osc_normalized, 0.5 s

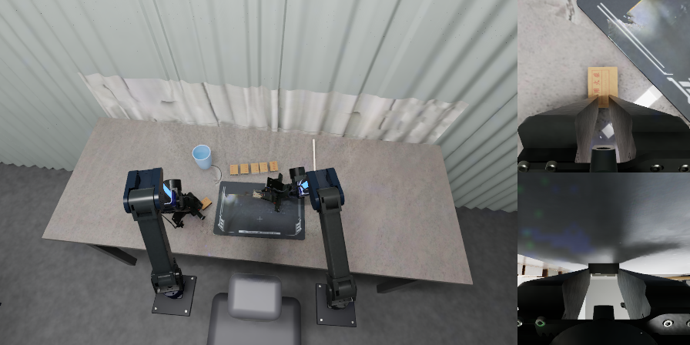R 415 -6 17, 5 84 -54, -100 7 0, 31. L 345 257 39, 37 -33 -87, -67 -74 0, 11. Camera -100 -21 1161, 48 3 -88, 6 -100 0

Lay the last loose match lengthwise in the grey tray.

[0.000, -0.006, 0.012, -0.019, 0.005, -0.008, 0.49, -0.002, 0.007, -0.061, -0.004, 0.002, 0.014, -0.31]
